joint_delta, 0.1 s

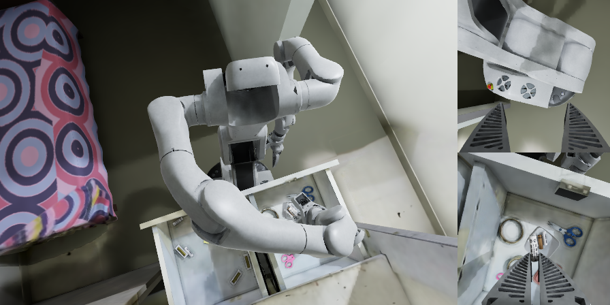R joints 34 10 -118 -77 18 40 61, 112 162 165, 0 1 -100, -45 89 0, 13. L joints 155 -4 -4 -111 72 -6 -22, -214 184 -268, 37 -15 -92, -90 -31 -31, 119. Base. Camera 20 -102 1055, -23 3 -97, 14 99 0

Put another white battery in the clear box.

R493509502508489507496487
